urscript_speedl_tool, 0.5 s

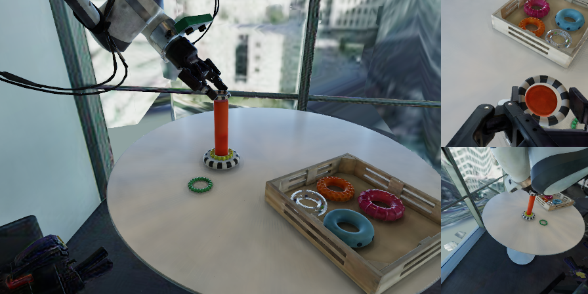R -5 246 756, 69 65 -32, -43 0 -90, 59. Camera 458, 0 48 88, 100 0 0

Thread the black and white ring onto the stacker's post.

speedl(in_tool([-0.010, -0.002, 0.015, -0.16, 0.31, -0.17]), a=5)
rq_move(198)
